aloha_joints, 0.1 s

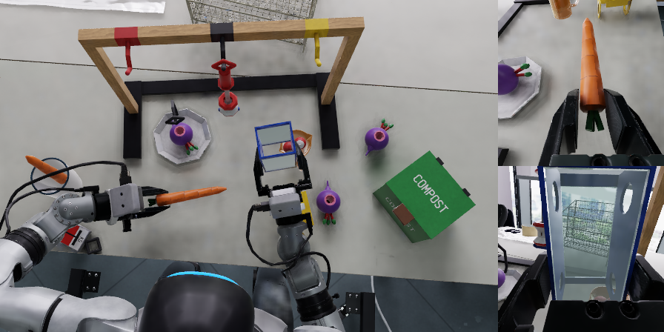R joints -5 -16 21 -20 3 -4 -12, 319 -70 136, 94 26 20, 24 -96 11, 60. L joints -33 87 -66 -4 -52 -29 -35, 223 134 55, 28 -83 -48, -96 -27 -9, 22. Camera 86 -43 927, 24 2 -97, 10 -100 0
[-0.575, 1.524, -1.146, -0.071, -0.901, -0.510, -0.614, 0.27, -0.089, -0.271, 0.374, -0.347, 0.050, -0.062, -0.201, 0.75]

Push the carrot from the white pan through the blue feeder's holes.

[-0.615, 1.552, -1.106, -0.182, -0.861, -0.487, -0.494, 0.00, -0.081, -0.282, 0.372, -0.406, 0.059, -0.015, -0.195, 0.24]
